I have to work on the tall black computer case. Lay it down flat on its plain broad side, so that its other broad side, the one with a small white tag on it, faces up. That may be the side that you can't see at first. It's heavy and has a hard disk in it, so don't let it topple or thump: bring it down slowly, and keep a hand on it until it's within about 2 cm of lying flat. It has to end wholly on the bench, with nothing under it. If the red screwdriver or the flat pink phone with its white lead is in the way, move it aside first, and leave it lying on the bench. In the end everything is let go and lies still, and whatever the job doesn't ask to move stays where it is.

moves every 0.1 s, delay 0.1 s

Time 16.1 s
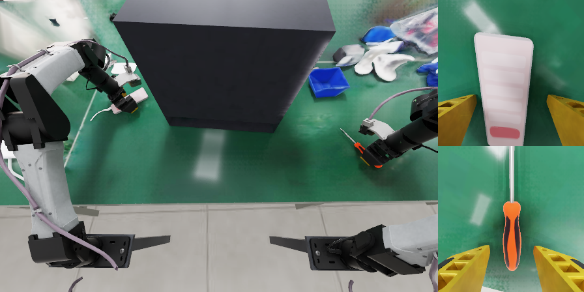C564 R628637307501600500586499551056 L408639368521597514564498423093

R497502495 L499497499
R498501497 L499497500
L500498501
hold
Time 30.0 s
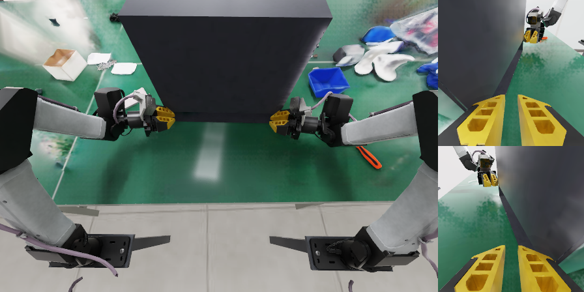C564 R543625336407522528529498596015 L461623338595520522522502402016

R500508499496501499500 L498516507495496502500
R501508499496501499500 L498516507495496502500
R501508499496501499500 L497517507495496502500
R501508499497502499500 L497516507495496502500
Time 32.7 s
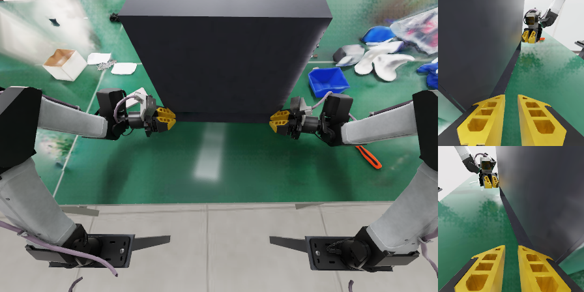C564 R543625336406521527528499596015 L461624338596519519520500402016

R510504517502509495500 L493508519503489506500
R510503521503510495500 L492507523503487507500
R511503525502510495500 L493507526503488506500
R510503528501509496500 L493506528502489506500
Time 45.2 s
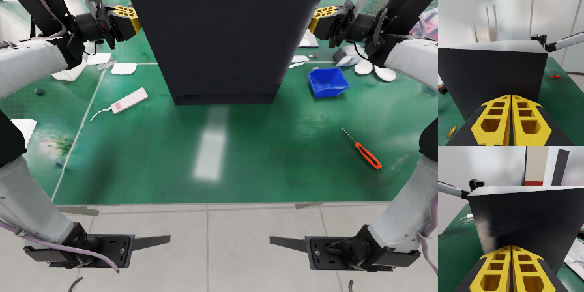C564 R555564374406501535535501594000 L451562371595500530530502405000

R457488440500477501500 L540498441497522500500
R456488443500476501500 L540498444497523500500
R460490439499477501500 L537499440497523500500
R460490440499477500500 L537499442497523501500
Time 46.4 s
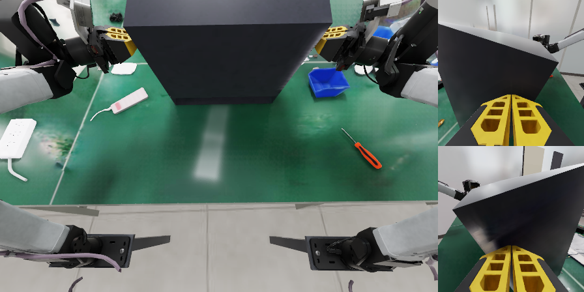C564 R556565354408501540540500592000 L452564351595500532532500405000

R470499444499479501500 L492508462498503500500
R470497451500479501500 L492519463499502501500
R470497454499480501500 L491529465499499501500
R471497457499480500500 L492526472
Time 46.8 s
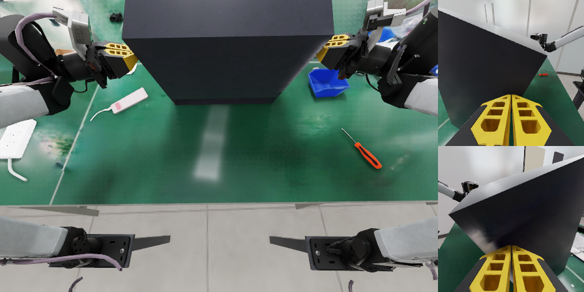C564 R556566349408500540540500592000 L452568341595500531531499405000

R471497457499480500500 L493529476500495501500
R472497459500480500500 L492529480502492502500
R472497460501480501500 L491524484502491502500
R473498459501481501500 L494523490502489502500
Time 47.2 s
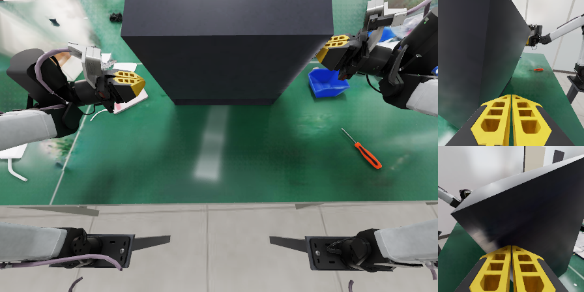C564 R555566348408501540540502592000 L453580333596502529529496404000

R473499458500481500500 L498524494503488502500
R475500459499482500500 L506523501502488502500
R476500459500482500500 L508519509501489501500
R477500461501482500500 L505516513500489501500
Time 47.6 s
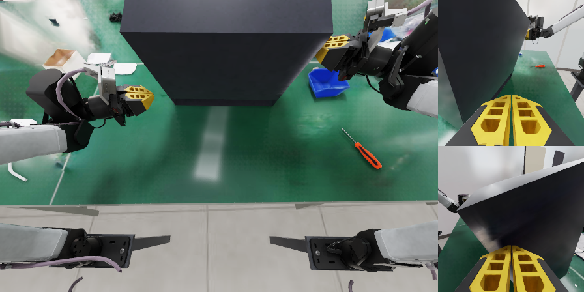C564 R555565347408501540540502592000 L458586329595503532532500405000

R481503457501485500500 L497514512497490501500
R484505454501487500500 L491508509498491500500
R484505456501487501500 L488505507499492500500
R487505460500487501500 L488506504499493500500
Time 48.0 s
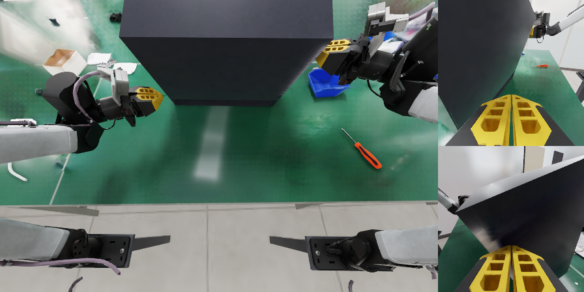C564 R555566344409501541541500591000 L461589331594503534534500406000

R489505463499488501500 L488507501499493500500
R490506463498489500500 L488507499499493500500
R492507465498490500500 L487508498499493500500
R493507466498491500500 L487507498499493500500
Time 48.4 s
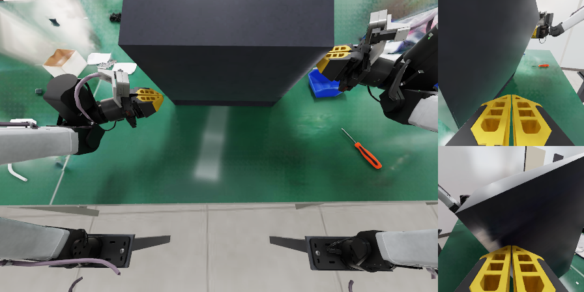C564 R555567341409500541541499591000 L461590330594503535535500406000

R495507468499492500500 L487506498499493500500
R495506471499493500500 L487504499500493500500
R495505474500492500500 L488501500500493500500
R495504477500492500500 L488500501500493500500
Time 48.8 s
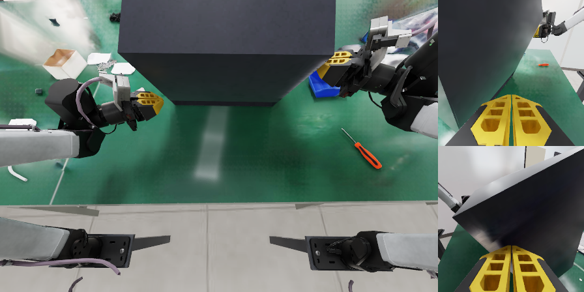C564 R555568338409500541541500591000 L461591329594504535535500406000

R495503479500492500500 L488500502500494500500
R495503479500493500500 L487500502500494500500
R495503479500493500500 L487499502500494500500
R496503481500493500500 L489498501501495500500
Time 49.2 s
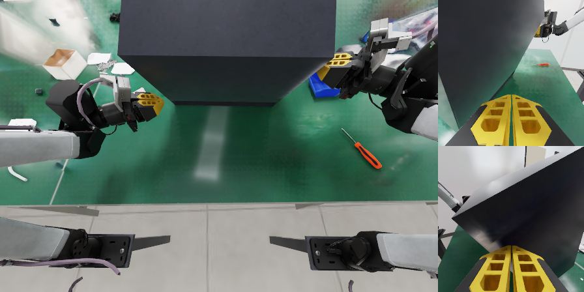C564 R555568337409500541541501591000 L461592329593504535535499406000

R496501486500493500500 L491496502501495500500
R496499490501495500500 L494498502501497500500
R496499491501496500500 L497499502
R496499492501496500500 L498501501
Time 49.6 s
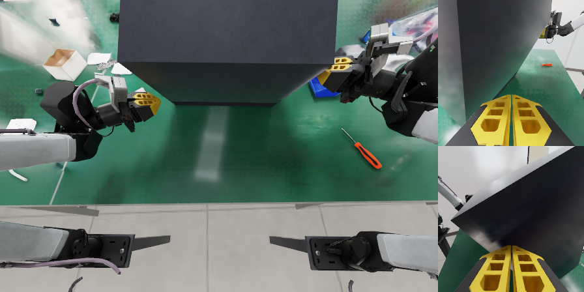C564 R554569334408501538538501592000 L459591329592504540540500408000

R496498492501496500500
R496498492501496500500
R496498492501496500500
R496498492501496500500
R496499492501496500500
R496498492501496500500
R496498492501496500500
R496498492501496500500
R490500488500493500500 L498500501499503500500
R484501484500491500500 L496499502499505500500
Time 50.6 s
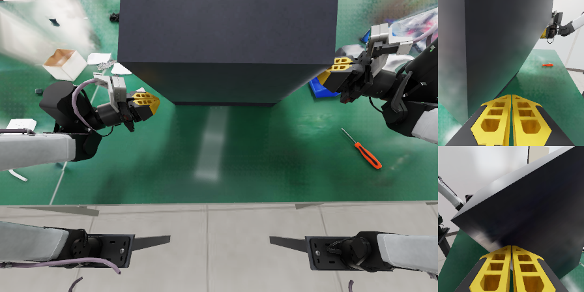C564 R554569334408501538538501592000 L458591330592504540540500408000

R485503479500492500500 L497499502499505500500
R486505474500492500500 L501497502500505500500
R487507471500493500500 L502495502502504500500
R488507473501493500500 L502495502502502500500
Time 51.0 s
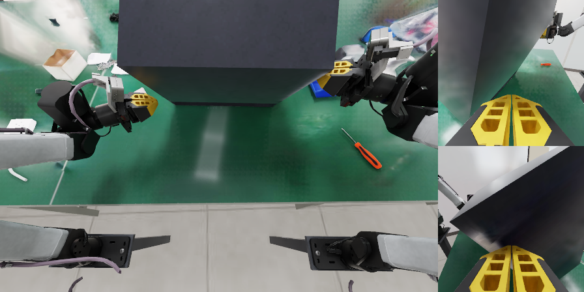C564 R554570331408501538538501592000 L457592329592504538538498408000

R489506478501493500500 L502495503
R490505482500494500500 L501496502
R491505484500495500500 L501496501
R491505484500495500500 L501499499
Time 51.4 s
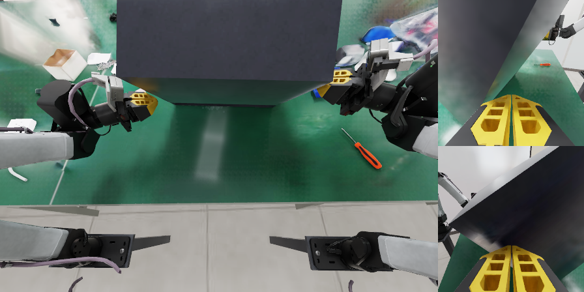C564 R554572327407501537537501593000 L457591329593504537537499407000

R492505485500495500500 L501499499502501500500
R492505485499496500500 L501499499
R493507483499496500500 L501499498
R493506484499495500500 L501498500503498500500
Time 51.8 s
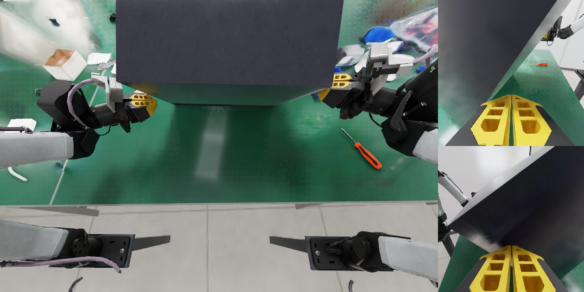C564 R554573325408501538538500592000 L457592328594504535535498406000

R493505487499494501500 L501497501503497500500
R493504489499494501500 L501496503503497500500
R493503489498494501500 L501496504503497500500
R493503490498494501500 L501496504502497500500
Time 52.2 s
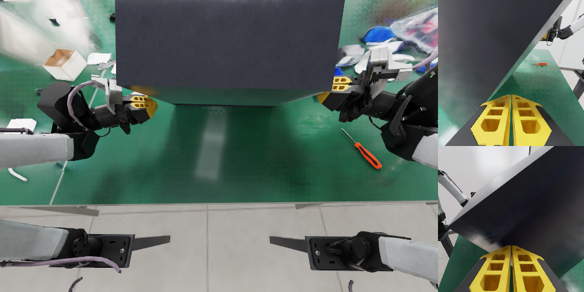C564 R554573324408500539539499592000 L457592327594504534534499406000

R493503490498494501500 L500496504502497500500
R493503490498494501500 L500496504502497500500
R493503490498494500500 L500496504502497500500
R493503490498494500500 L500496504502497500500
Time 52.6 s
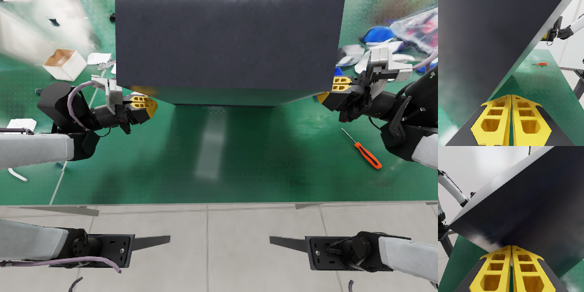C564 R554573324408500539539499592000 L457592327594504535535499406000

R493503490498494500500 L500496504502497500500
R493503490498493501500 L500496504
R493503490498493501500 L500496504
R493503490498493501500 L500496504
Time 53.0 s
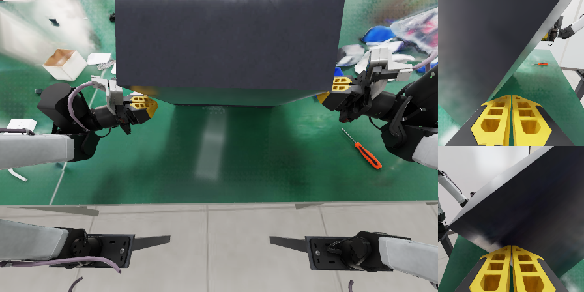C564 R554573324408500539539499592000 L457592328593504535535500406000

R493504490497493500500 L500497503
R493504490497493500500 L500497502
R493503490498493501500 L500497502
R493503490498493501500 L500497502
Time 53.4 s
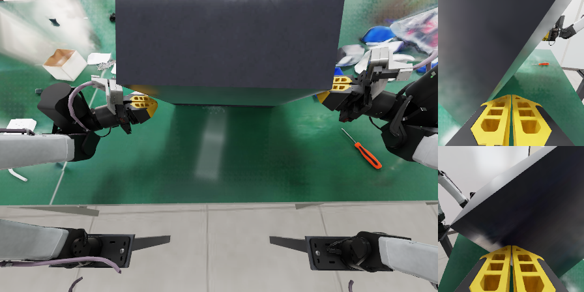C564 R554573324408500540540499592000 L457592328593503536536500407000

R493504490497493501500 L500497502
R493504490497493501500 L500497502
R493504490497493500500 L500497502
R493504490497493501500 L500497502
R493503490498493501500 L500497502
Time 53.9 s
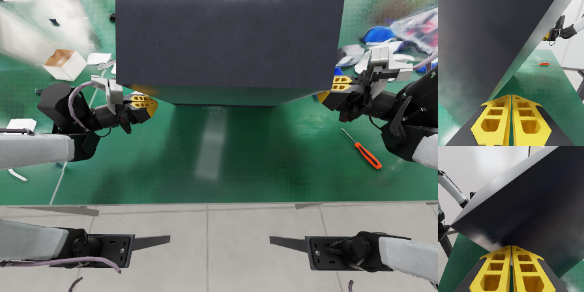C564 R554573324408500540540499592000 L457592328593503536536500407000

R493504490498493501500 L500497502
R493504490498493500500 L500497502
R495503492498495500500 L499496503500500500500
R498501494498497500500 L498495505
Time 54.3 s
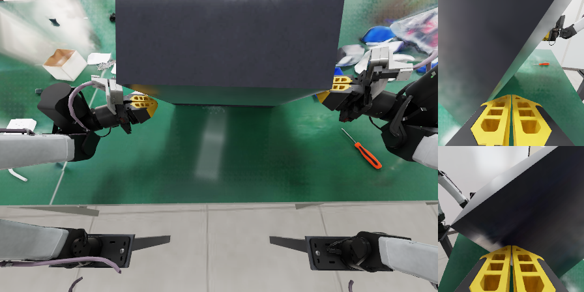C564 R554573324408500540540499592000 L457592328593503536536500407000

R504503494499498500500 L498495504
R510505494499499500500 L498494504
R511517492 L498494504
R512529491498501499500 L498494504
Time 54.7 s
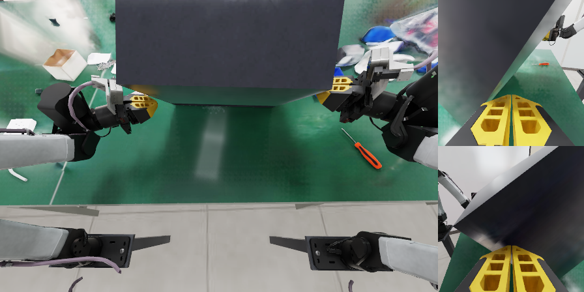C564 R554573323408500539539500592000 L457592328593503536536500407000

R511539494498504499500 L498495504
R510544498498507499500 L499494504
R507543507497510498500 L499495503
R503541513496512498500 L499496502
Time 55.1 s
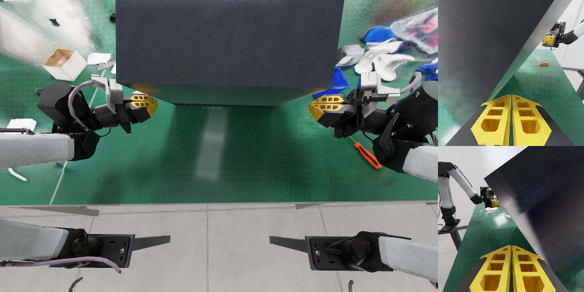C564 R552583316405501532532499595000 L457592328593504537537500407000

R506527516498512498500 L500497500
R504521521498514499500 L500498498
R502516525498514499500 L500498497
R500517526496514499500 L500499497
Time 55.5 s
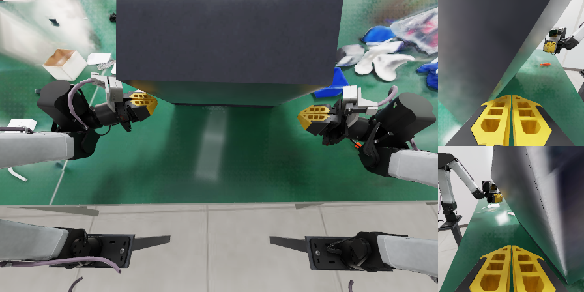C564 R548589315405501530530498595000 L457591329593504537537500407000

R503516526495515499500 L500499497
R508512526497515499500 L500499497
R512507527498515499500 L500500496
R514504528498514499500 L500501494
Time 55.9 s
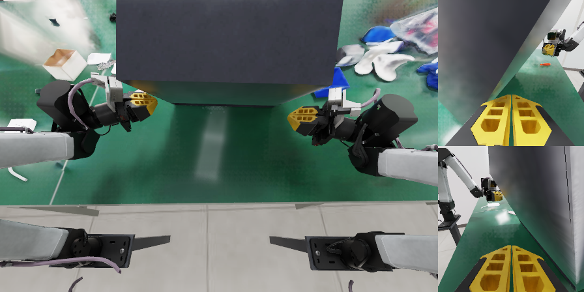C564 R544592317405503530530499595000 L457591329593504537537500407000

R514500528498513500500 L500502494
R515499527499513500500 L500504492
R516501525499513500500 L500507490
R516501524499513500500 L500508489
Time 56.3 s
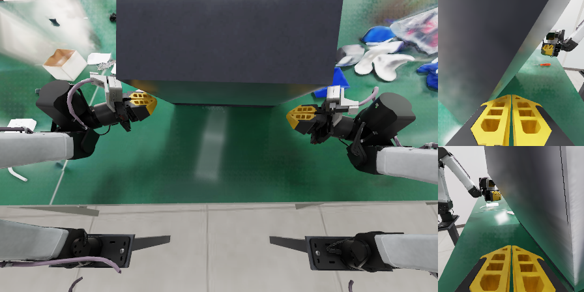C564 R543592318405503531531499595000 L457591329593503537537501407000

R516501523499513500500 L501509489
R516501523499513500500 L501509491497502500500
R516501523499513500500 L501508492498502500500
R514501521499512500500 L501508493
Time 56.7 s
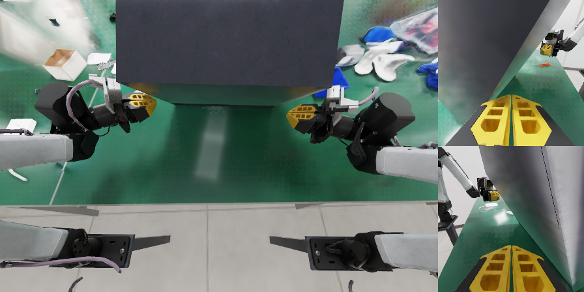C564 R544592319405503532532499595000 L457591328593503537537502407000

R512500516500510499500 L501508493
R509500511500507499500 L501508494
R505500506500504500500 L501506496
R502500502 L501505498
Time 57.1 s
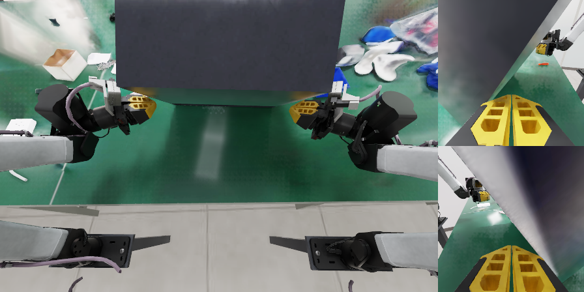C564 R546592323408503540540499592000 L456592327593503536536502407000

L501504499
L501504499
L500504499
L500504500
L500504500
